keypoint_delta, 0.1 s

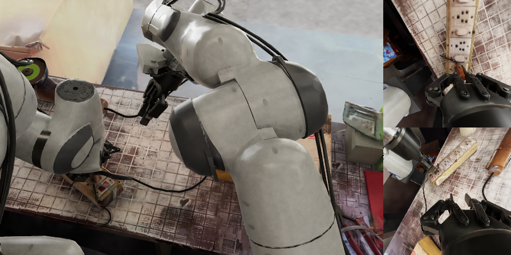R -131 844 632, -52 75 -41, -23 34 91, 40. L -255 885 477, -11 99 2, 61 6 79, 19. Camera 953, 0 82 58, 100 0 0

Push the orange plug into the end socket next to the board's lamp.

R500500500501498496499501504 L500525501491499481514501510
